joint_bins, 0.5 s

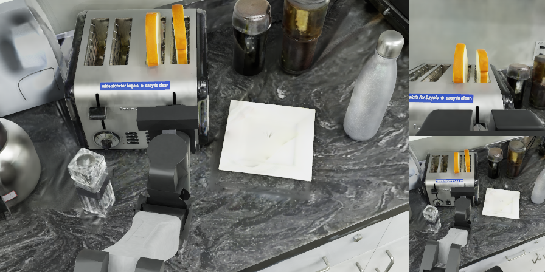R joints -39 88 42 48 -10 0, 380 -270 157, 88 -48 4, -48 -88 1, 0. Camera -192 -15 905, 53 -29 -79, -50 -87 -1

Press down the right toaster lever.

128 141 119 159 127 128 1
